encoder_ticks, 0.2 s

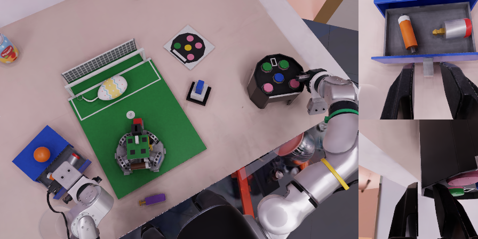R joints -99 -99 135 39 -63 -24 -24, 261 -484 93, 60 -23 -76, 37 93 1, 16. L joints -33 38 -4 -13 -101 58 88, 335 218 56, 60 30 -74, 35 -93 -10, 27. Camera 93 36 915, 27 -17 -95, -52 -85 0
917,917,3587,2490,1326,1773,1780,16,1678,2475,2007,1902,902,2710,3046,27

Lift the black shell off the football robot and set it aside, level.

918,917,3586,2490,1332,1768,1789,17,1678,2475,2007,1902,902,2710,3046,28
